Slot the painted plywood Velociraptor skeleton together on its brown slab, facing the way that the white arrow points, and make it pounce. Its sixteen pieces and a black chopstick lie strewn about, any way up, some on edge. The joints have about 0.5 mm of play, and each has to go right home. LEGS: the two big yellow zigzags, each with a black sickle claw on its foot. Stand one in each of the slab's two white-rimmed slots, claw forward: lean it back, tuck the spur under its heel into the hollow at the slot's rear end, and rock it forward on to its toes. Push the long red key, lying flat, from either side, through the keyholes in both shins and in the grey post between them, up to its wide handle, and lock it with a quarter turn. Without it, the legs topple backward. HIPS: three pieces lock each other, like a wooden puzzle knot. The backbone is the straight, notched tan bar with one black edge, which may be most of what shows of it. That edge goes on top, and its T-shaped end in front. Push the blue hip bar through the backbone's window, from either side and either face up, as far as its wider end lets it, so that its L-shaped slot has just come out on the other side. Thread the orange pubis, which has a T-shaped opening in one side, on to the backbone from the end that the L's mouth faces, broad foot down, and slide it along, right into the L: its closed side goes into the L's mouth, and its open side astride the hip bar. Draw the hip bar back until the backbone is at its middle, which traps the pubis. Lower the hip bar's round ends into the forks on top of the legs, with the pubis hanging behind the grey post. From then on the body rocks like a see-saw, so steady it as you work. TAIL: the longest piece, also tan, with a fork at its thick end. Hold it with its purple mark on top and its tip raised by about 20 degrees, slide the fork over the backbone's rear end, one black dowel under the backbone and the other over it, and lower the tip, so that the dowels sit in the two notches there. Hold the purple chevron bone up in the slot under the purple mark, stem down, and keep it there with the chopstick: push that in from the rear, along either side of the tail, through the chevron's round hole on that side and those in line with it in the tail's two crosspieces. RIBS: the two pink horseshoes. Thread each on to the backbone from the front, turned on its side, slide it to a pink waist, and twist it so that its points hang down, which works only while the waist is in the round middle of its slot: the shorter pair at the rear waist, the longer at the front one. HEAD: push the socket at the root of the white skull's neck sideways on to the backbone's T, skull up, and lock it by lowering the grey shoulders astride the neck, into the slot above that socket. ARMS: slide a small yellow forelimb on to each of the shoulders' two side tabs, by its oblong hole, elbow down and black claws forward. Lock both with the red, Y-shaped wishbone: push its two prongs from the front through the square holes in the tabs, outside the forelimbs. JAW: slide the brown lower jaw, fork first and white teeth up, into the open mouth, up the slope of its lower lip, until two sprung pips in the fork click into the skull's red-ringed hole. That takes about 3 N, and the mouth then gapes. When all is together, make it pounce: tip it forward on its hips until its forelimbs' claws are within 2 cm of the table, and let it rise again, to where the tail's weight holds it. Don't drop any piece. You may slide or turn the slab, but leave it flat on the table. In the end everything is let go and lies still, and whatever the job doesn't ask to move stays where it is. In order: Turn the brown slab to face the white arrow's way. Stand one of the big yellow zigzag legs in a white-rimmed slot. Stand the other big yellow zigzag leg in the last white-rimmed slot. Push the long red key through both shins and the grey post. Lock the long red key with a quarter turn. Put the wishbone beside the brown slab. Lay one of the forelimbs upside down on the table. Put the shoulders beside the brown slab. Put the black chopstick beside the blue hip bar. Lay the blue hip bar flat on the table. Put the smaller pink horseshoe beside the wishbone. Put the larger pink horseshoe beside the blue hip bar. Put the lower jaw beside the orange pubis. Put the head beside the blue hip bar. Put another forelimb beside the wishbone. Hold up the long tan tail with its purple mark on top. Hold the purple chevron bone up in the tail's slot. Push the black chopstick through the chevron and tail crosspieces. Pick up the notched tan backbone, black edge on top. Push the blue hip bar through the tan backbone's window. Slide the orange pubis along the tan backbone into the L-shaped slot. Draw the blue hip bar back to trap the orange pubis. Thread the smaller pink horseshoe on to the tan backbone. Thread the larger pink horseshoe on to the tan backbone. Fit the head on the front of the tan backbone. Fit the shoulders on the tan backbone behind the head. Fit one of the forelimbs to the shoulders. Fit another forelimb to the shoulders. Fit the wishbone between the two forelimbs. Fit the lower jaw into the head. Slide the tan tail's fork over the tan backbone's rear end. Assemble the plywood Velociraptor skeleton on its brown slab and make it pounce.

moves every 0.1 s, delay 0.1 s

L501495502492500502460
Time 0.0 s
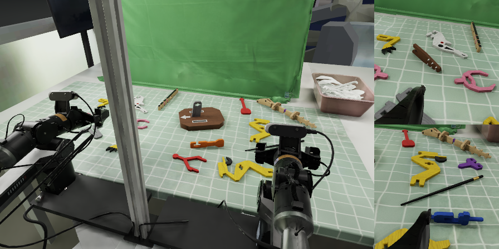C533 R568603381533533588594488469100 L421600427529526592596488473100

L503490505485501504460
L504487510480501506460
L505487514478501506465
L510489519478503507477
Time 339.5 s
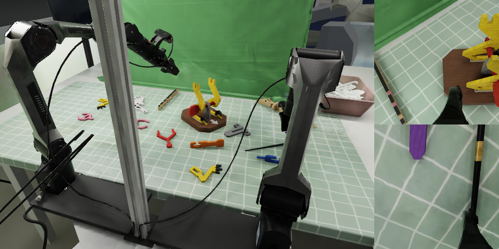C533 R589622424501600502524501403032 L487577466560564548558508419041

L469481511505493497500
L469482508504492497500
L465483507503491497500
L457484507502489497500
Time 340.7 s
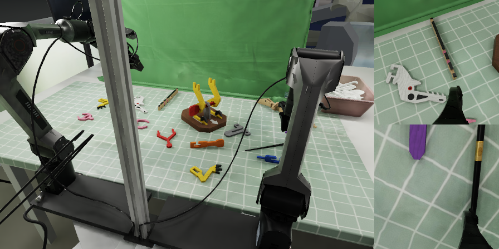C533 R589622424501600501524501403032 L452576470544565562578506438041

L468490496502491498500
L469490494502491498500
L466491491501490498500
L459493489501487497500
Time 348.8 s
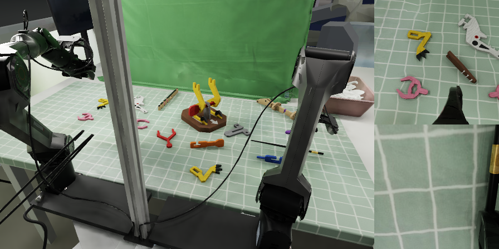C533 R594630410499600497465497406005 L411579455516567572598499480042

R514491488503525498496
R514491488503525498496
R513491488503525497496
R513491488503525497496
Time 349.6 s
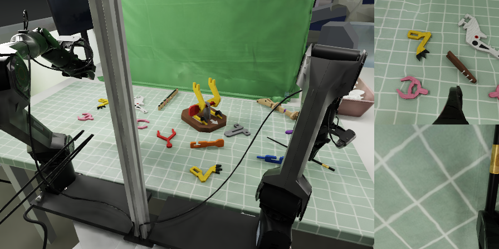C533 R598630399499600497422497438005 L411579455516567572598499480042

R509492493502517497496
R508495498502510497496
R507497502503505498496
R507500503503502498496
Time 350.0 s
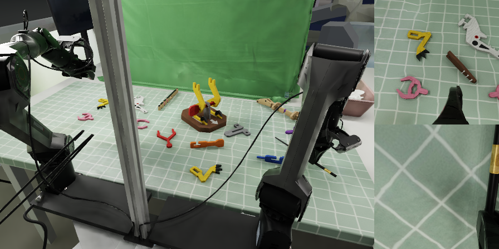C533 R599631396499600496412498452005 L411579455516567572598499480042

R507502504503502498496
R506503504502501498496
R505504504
R505502503
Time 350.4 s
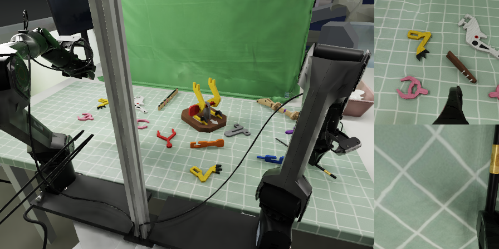C533 R600632396500600498412499453005 L411579455516567572598499480042

R505499503
R505497504
R505496504
R505497503
R505496504
R504497503
R504497503
R504497503
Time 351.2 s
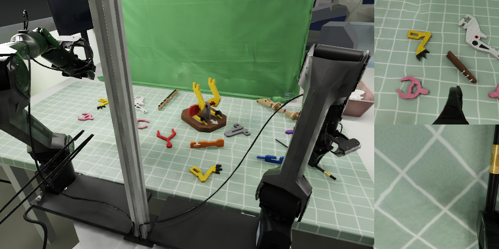C533 R600633396501600498412500453005 L411579455516567572598499480042

R503498502
R501499501
hold
hold
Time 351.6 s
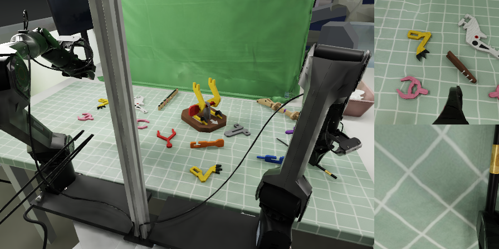C533 R601633397501600499412501453005 L411579455516567572598499480042

R500502500
R500505500
R500507500
R500509499500501501496
R499508498
R498508497
R497508497
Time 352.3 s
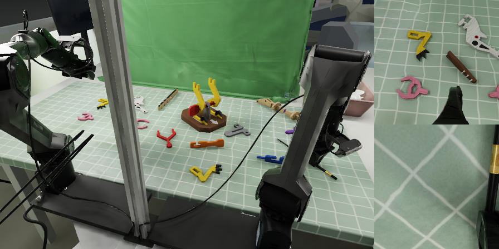C533 R602634398502600500411502454005 L411579455516567572598499480042

R496508497
R500500500500500500496
R500500500
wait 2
R500501500500500500514
R500501500500500500511
R500501500500500500508
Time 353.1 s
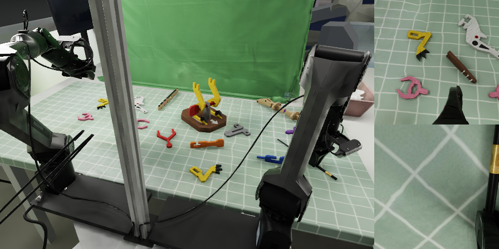C533 R602635398502600500411502454012 L411579455516567572598499480042

hold
hold
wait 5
L514500506500507500490
L528499513499514500490
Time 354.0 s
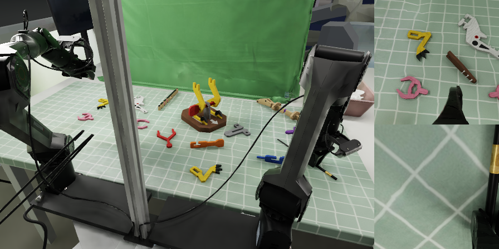C533 R602635398502600500411502454016 L411579455516567572598499479040

L529499514499514500494
L533501515499515499500
L537504514498516499500
L535503513499515499500
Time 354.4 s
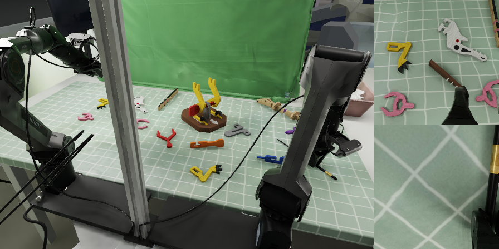C533 R602635398502600500411502454016 L421578459527567569593500464033

L537503512499516499500
L540503511499516499500
L538503510499515499500
L540504508499515499500
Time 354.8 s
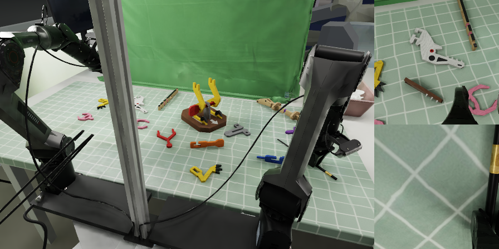C533 R602635398502600500411502454016 L433579462539568562585499447033

L542505506499516500500
L541506505499515500500
L542506503499515499500
L543507502499515499500
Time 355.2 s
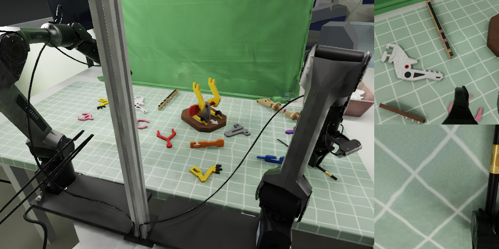C533 R602635398502600500411502454016 L446580464549568554574500433033

L544507501499516499500
L545507498499516499500
L545508496499516499500
L546509494499516499500
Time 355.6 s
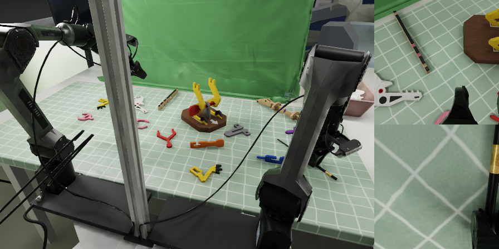C533 R602635398502600500411502454016 L461581463558568545561499421033

L532507496499510499500
L531507494499510499500
L534507492499511499500
L542509489499514499500
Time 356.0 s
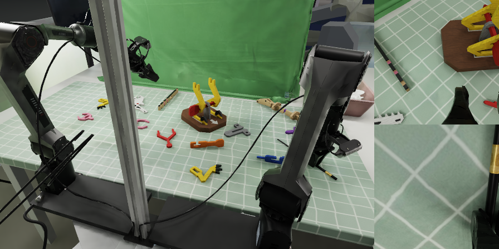C533 R602635398502600500411502454016 L472583461564568536549499413033

L531508492499510500500
L531509490499510500500
L534509488499511499500
L540510485499513499500
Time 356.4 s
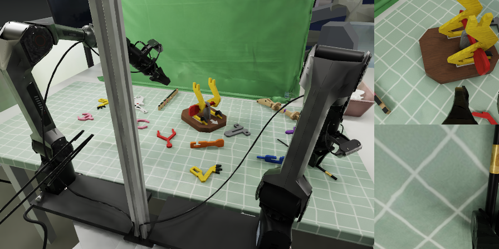C533 R602635398502600500411502454016 L483585458568568527537500407033

L530509488499510499500
L529509487499510499500
L532510484499510499500
L538511480499512499500
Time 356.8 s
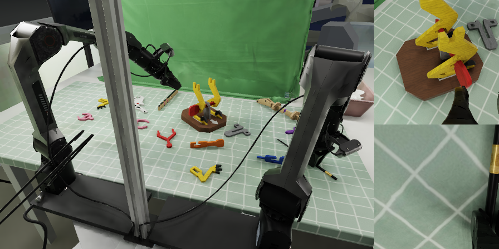C533 R602635398502600500411502454016 L494588453572567519526500403033

L528509485499509499500
L527509484499509499500
L530510481499510499500
L536512477499512499500
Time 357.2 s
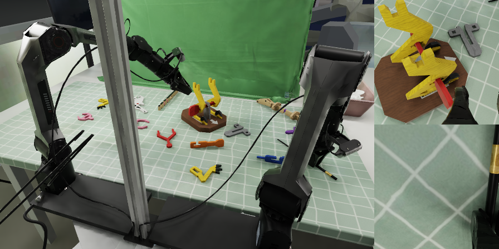C533 R602635398502600500411502454016 L503590448574566511514500401033

L527510482498509500500
L526511481498509500500
L528512478499509500500
L532514472499512499500
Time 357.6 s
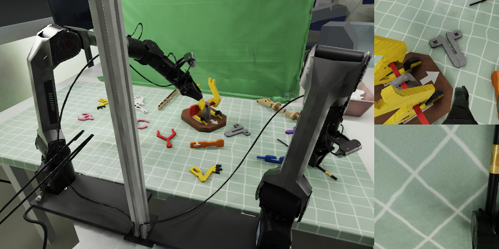C533 R602635398502600500411502454016 L513593442575566503503500400033

L524511479499509499500
L524511479499508499500
L526512477499509500500
L531514471498510500500
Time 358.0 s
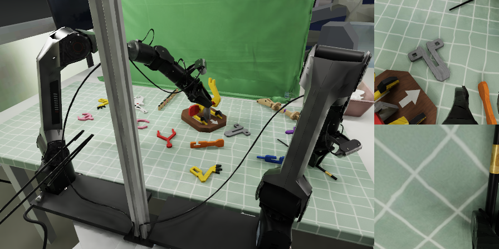C533 R602635398502600500411502454016 L521596434575566495492501400033

L522512478498508500500
L522513477498508500500
L524514475499508499500
L529516469499510499500
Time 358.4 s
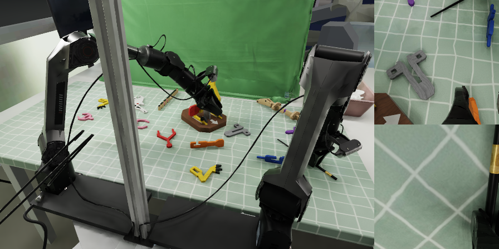C533 R602635398502600500411502454016 L529600427575566488483501401033

L521513476499507500500
L521514478498507500500
L524516478498507500500
L529520474499508500500
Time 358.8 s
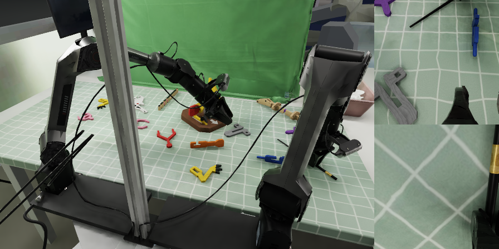C533 R602635398502600500411502454016 L537604419574565481474501403033

L521517479499506500500
L522519483499504500500
L526522487498503500500
L530524487
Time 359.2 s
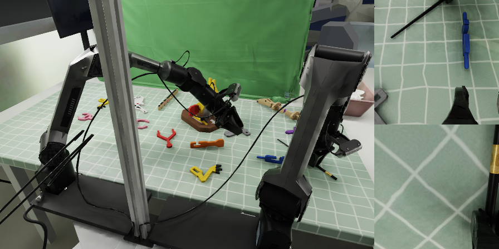C533 R602635398502600500411502454016 L545610412572565477468502405033

L522521488
L518519489498501500500
L515517490
L515516491498501500500
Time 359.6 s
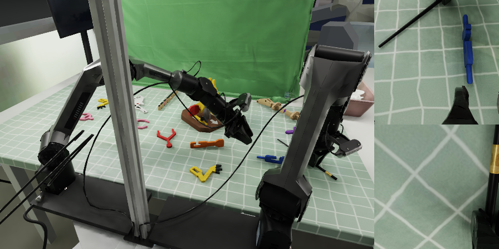C533 R602635398502600500411502454016 L552616409572565475466502406033

L512514491
L510512493
L508510494
L507509495
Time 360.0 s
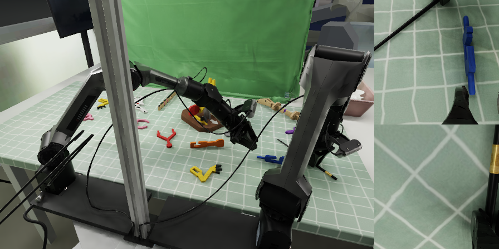C533 R602635398502600500411502454016 L556620407572565474465502407033

L506509495499501501500
L506509495
L505509495
L503508495
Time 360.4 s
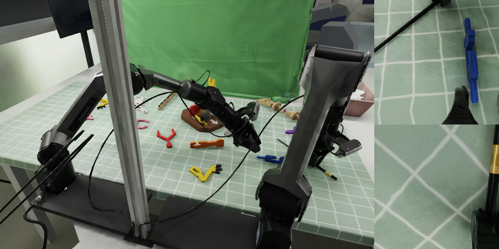C533 R602635398502600500411502454016 L559622406572564474464502407033

L501506496
L500505498
L499504499
L499504499
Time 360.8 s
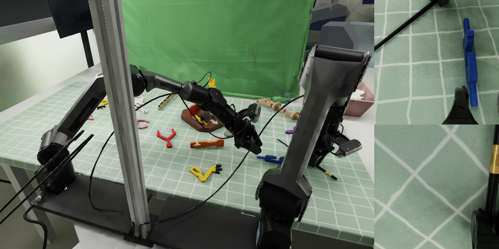C533 R602635398502600500411502454016 L559623405572565473464502407033

L499503499
L499502499
hold
hold
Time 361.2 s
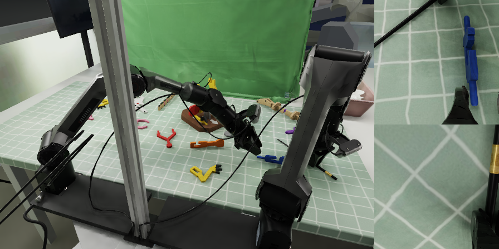C533 R602635398502600500411502454016 L559623405571565473464501407033

hold
L506507497
L512513495
L511512494
L510513493
L510510495499499500500
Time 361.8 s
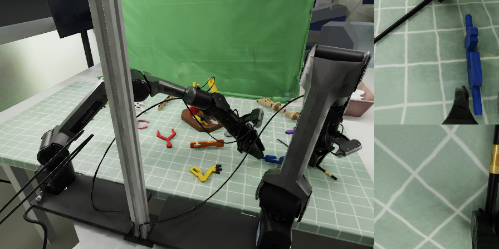C533 R602635398502600500411502454016 L562627403571565473464500407033

L510508497
L508508497
L507505498
L506505499
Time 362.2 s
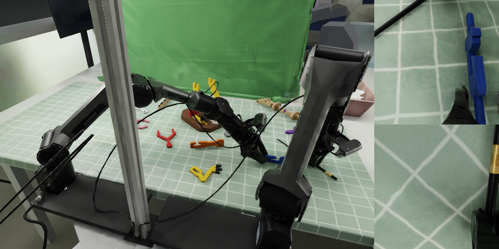C533 R602635398502600500411502454016 L565630402571565472464499407033

L506505500
L505506500
L505506500
L503504500
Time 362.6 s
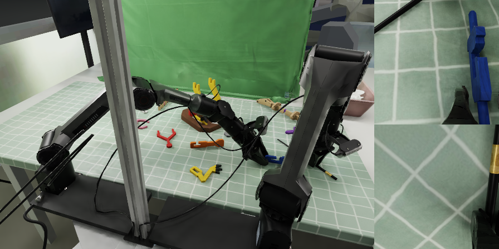C533 R602635398502600500411502454016 L566632401571565472464499407033

L502502500
L501502500
L501502501
L501502500
L501502500
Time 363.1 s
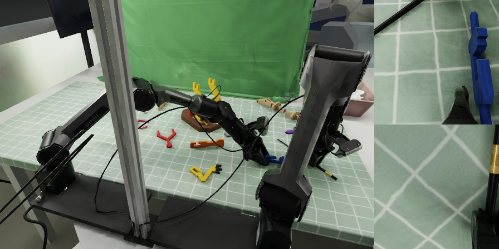C533 R602635398502600500411502454016 L567633401571565472464500407033

hold
hold
hold
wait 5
L499501500500500500467
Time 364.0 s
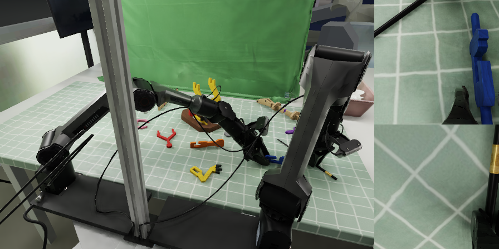C533 R602635398502600500411502454016 L567633401571565473465500407033

L499501500500500500467
L499501501500500501481
L499501501500500501493
L499501501500500501493
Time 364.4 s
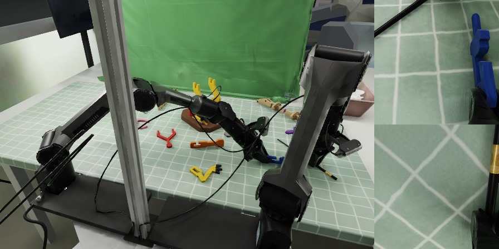C533 R602635398502600500411502454016 L567633401572564473465500406007

L499501501500501500493
hold
hold
hold
hold
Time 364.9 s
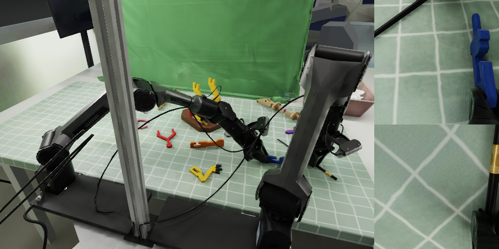C533 R602635398502600500411502454016 L567633401572564473465500406007

R499486500 L500488500
R499472500 L500475500
R497460505502497499524 L494474496495499502493
R495451509505494498524 L489474492490498504493
R489451517509488497513 L485476489485497505493
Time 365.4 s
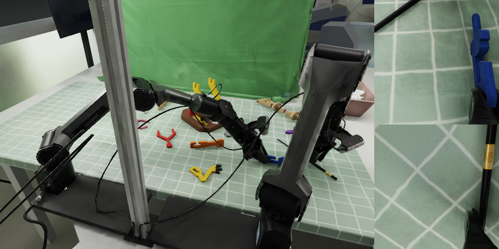C533 R602629398503600500411502454032 L566631400569566471464497407007

R484453522511483496500 L482481487482496506493
R485464519509485497500 L487485490486497504493
R483463519510484496500 L487484489485497504493
R481461520511483496500 L486482487483496505493
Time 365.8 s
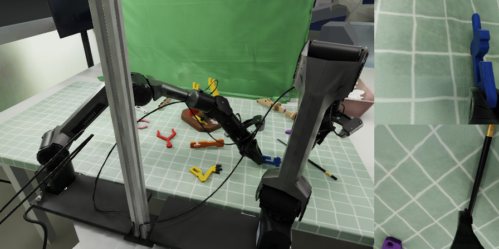C533 R599618403506599509419510442039 L560630397564567463468479408007

R484465517510486497500 L488482490486496504493
R482463517510484496500 L487479490485496504493
R479460517511482495500 L486476489483496504493
R482465514510485496500 L489477491486497502493
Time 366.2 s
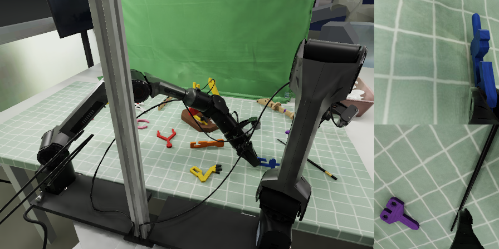C533 R595610408507598519430518431039 L555629393561565455473463411007

R479461514511484495500 L490462501485495499493
R475458515512482495500 L490447510484493496493
R471451515513479493500 L491433521487492491493
R469449514514478493500 L494426529491491487493
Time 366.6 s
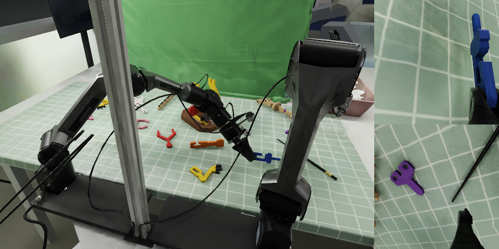C533 R590600412508595530444529423039 L551621394562559448479449417008

R468449512515478492500 L496425533496492485493
R467449509515478492500 L496427533499493484493
R466449507515477492500 L493429533501493483493
R465449506515477491500 L492428533502493482493
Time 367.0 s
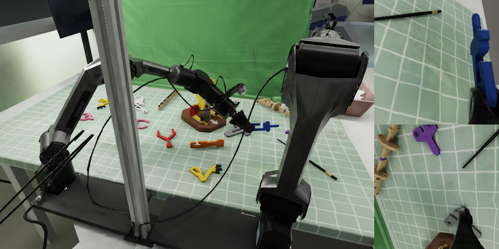C533 R581588415507590544465543417039 L550601406574547453481447417008

R464450503515477491500 L489427533503493482493
R464451501515478491500 L486428531503493483493
R464451499515478491500 L483428529504494483493
R464452498516478491500 L480428528505494483493
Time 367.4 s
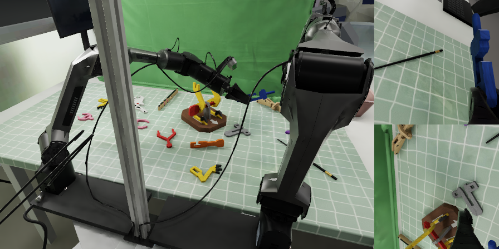C533 R572575417503582557488557418039 L547582418585535461479454414008

R467457497514480492500 L480434523505494484493
R470462497513481492500 L481439519505495485493
R472465497512483493500 L482445516504496486493
R470465498513481493500 L487461508502498491493
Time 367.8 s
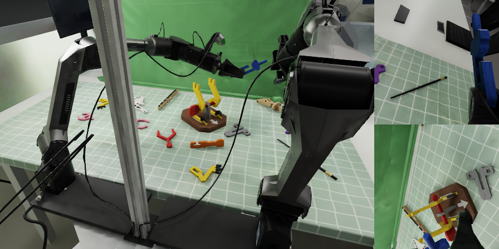C533 R563565417497575566509566425039 L542565427592524469479461410008

R468464499514480492500 L492473502501499494493
R475470499512484494500 L495481497501500496493
R477471501512485494500 L497483496501500496493
R478472502512486495500 L497483496501500496493
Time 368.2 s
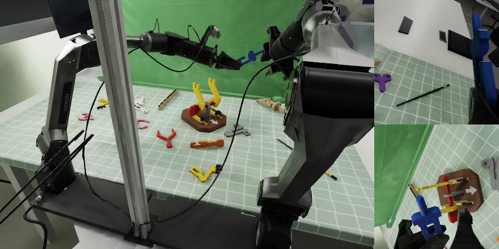C533 R556560418489569571526571435039 L540561430593521471480463409008

R478471503513486494500 L497483496500500497493
R483475501511489496500 L497487497
R485475501510491496500 L498492498
R486476500510492497500 L499496498
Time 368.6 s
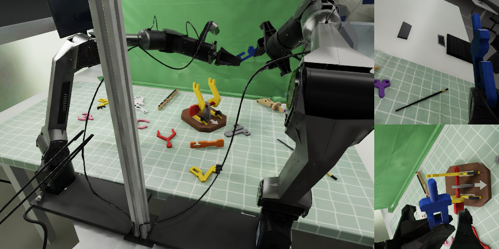C533 R552556420483565574536574443039 L540557429594519471479465409008

R487476500510492497500
R487477499510492497500
R487477499510492497500
R487477499509493496500
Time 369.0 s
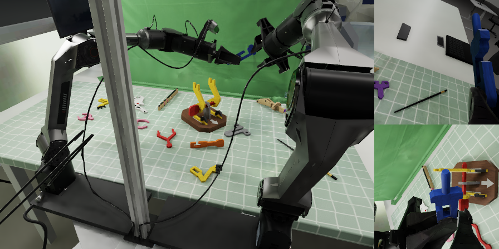C533 R549554421479562576541576449039 L540557429594518471479464409008

R488477499509493496500
R490479498508495497500
R493482498507496498500
R494483497506498499500
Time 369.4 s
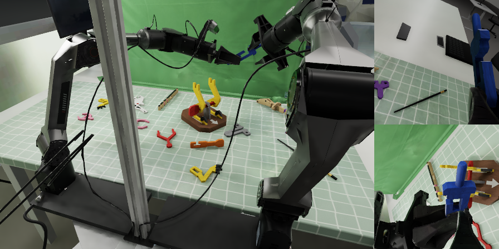C533 R548552421477560576545576454039 L540557429594518471479464409008

R494484497506498499500
R494484497506498499500
R495484497506498499500
R495486497505499500500
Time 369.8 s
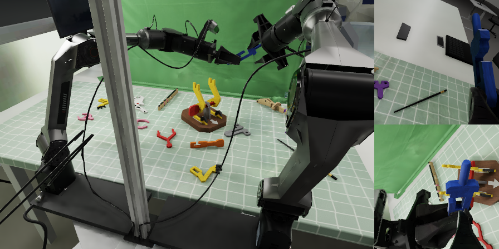C533 R547551421477559577546577455039 L540557429594518471479464409008

R497491498503499500500
R498496499
hold
hold
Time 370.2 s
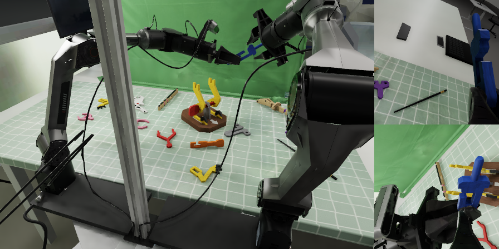C533 R546548421476556579546578459039 L540557429594518471479464409008

hold
R498503505
R496505509
R495508513500499500500
R497511516
